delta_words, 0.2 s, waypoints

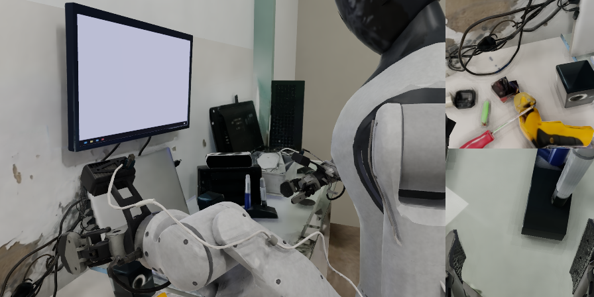R 215 398 1069, -88 44 -17, -20 -1 98, 93. L -201 258 507, -75 26 61, 63 -1 78, 120. Camera 477, 0 21 98, 100 0 0

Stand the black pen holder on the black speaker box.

R right 2 down 9 away 6 cw 2 close 1
